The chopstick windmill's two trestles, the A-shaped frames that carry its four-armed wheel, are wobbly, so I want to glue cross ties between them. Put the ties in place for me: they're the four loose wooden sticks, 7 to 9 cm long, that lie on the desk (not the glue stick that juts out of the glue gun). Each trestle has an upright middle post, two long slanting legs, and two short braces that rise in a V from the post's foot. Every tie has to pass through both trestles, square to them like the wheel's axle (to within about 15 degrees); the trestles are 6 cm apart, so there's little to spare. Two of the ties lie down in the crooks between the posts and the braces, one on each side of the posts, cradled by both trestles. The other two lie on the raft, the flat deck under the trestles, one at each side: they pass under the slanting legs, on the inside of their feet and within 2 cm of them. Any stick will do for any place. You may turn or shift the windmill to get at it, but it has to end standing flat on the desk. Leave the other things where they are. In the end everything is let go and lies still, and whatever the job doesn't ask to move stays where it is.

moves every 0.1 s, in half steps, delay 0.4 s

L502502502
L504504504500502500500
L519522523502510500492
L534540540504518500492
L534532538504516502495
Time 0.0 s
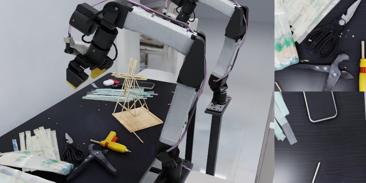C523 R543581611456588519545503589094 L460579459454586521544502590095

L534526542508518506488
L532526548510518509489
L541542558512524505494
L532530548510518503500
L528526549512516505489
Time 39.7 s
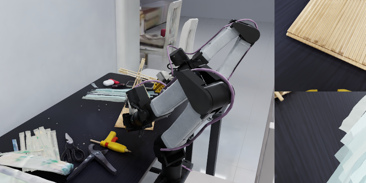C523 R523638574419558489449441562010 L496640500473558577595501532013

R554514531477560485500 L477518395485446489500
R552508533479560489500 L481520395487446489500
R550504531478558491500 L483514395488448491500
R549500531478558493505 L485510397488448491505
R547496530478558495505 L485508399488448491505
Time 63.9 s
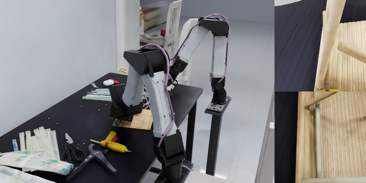C523 R522651553456564438412456518008 L485649542493546588595529492003

R496496502
R496498502
R496498502
R496498502
R496498500
R496498500
R496498502
R496498502
R496498500
R496498500
R496498500
R496498500
R496498500
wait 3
R502500502
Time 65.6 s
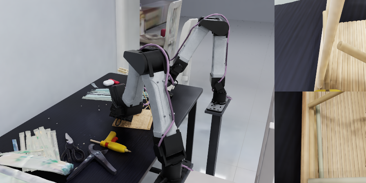C523 R522651553456564437412456518010 L485649542493546588595530492003

R502500504
R509498518496502498505 L500500498
R518496531492506496505 L500500498500502500498
R532490542484512491520 L500502496500504500498
R544484544477518487518 L500502494500506500498
R536472536477514481515 L500504494500508500498
R527468521481508475506 L496504492500506502498
R511466513485504473500 L494506492498506502498
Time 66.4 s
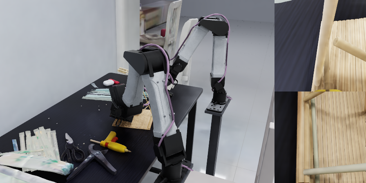C523 R521650556454563438413456520018 L485649541494547588595529492003

R510474507489502479500 L496508492
R514482505491502480500 L498508494
R518490501493500478500 L498508494
R510486503493500480500 L496508494
R506488504495500482500 L496510494498502498498
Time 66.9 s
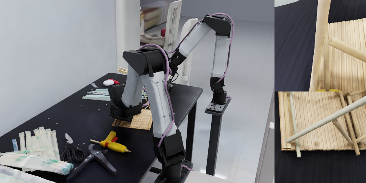C523 R521643563452561437412463531037 L485649541497546589595530488003

R510498505495500482500 L496508496
R514504505495500480500 L498508498
R514504505497502480500
R512504505497502482500
R512506507497502484500
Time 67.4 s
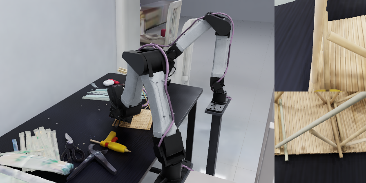C523 R520637564456562436410468531037 L485649540498546589595530487003

R514510505499502486500
R516514505499502486500
R516514505499502488500
R514512505499502490500
R512512507501502490500
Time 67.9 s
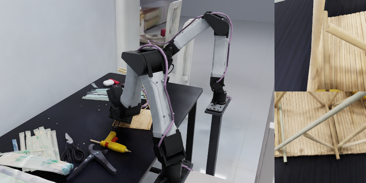C523 R519635564459563435409473531037 L485650540499546589595529486003

R512512507501502490500
R510512505500502492500
R508508504500502494500
R504506502
R502504500
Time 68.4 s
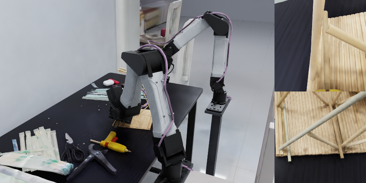C523 R520636564460564434408475531037 L485650540499546589595529486003

hold
hold
hold
L498500498
L498498498
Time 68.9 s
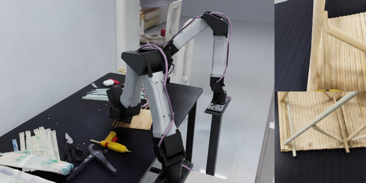C523 R521637565462565435408478532037 L485650540499546589595529486003

L498496500
L500492502
L500492508
L501492512
L501492516
L501492518
L503492516
L503492514
L503492510
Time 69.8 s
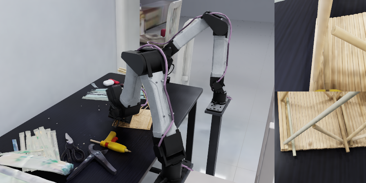C523 R521637565462565435408478532037 L485650541499547588595529486003

L504492508
L504492506
L504490506
L504492506
L504492506
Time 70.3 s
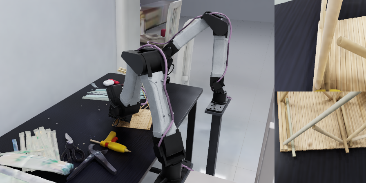C523 R521637565462565435408478532037 L484650542498547588595529486003

L502492504
L500492504
L498492502
L498492502
L498492502
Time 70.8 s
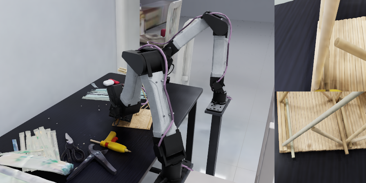C523 R521637565461565435408477532037 L485650543498548588595529487003

L498492502
L498492502
L498492502
L498492502
L498492502
L500492502
L500492502
L500492504
L500494502
L500492504
L500494502
L500494502
L500496502
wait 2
L500498500500502502498
L502498500
L504498498500506502498
L506498496500508500498
L508500498500508500498
L510502499498506500498
L508506500
L508508502
L506508502
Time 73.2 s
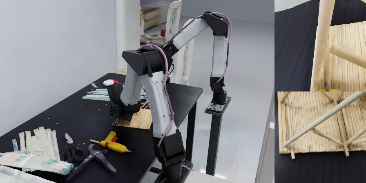C523 R521637565462565435408478532037 L486649544500546589594529485003

L504510500
L504512498
L504514496
L504514496
L504514496
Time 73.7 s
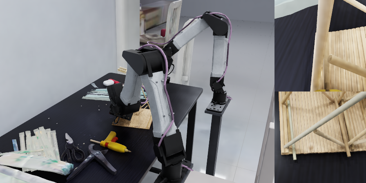C523 R521637565462565435408478532037 L486648544501545589594530484003

L504514496
L504514496
L502512496
L500510496
L498508498
L498506498
L498506498
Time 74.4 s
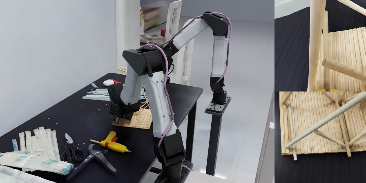C523 R521637565462565435408478532037 L487648544502545589594529483003

L498506498
L500504500
L500504500
L500504500
hold
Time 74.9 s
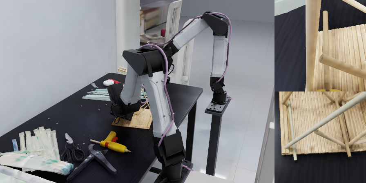C523 R521637565462565435408478532037 L487649544502546589594529483003

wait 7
L498500504500498500498
L498500504500496500498
L496500506
L496498504
L496498502
L496498502
hold
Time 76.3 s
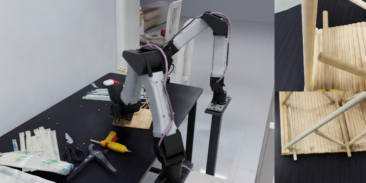C523 R521637565462565435408478532037 L487649544501547588594529483003

hold
hold
hold
hold
L498498500502498502514
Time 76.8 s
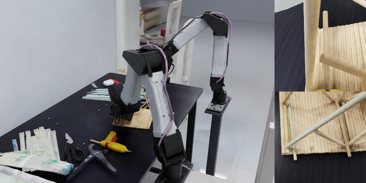C523 R521637565462565435408478532037 L486650545500547588594529484003

L500498500502498502507
hold
hold
L504504496
L504504496
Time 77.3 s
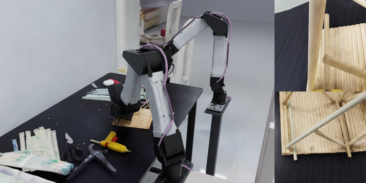C523 R521637565462565435408478532037 L486649545500547588594529485008

L504504496
L504506496
L504506496
L502504496
L502504496
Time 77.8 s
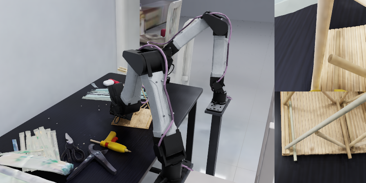C523 R521637565462565435408478532037 L485648545499546589594530486009

L500502498
L500502496
L498500498
L499496482498502496500
L498492470496502494500
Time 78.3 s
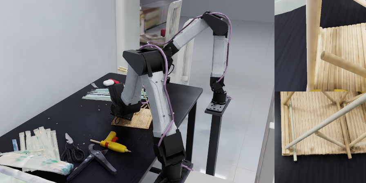C523 R521637565462565435408478532037 L486649545499546589594530486009

L505480446493506486511
L508468426489510479511
L509466440491510482506
L517468447491514482511
L525478451489516479511
L525478447487516477506
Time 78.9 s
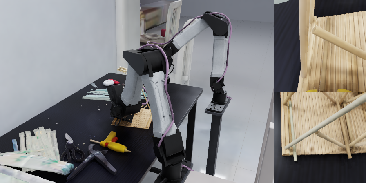C523 R521637565462565435408478532037 L486649540501549587595526485016

L519474451491514480500
L518476467495512486500
L515476477497512488507
L513474481499512490507
L507468482500510492500
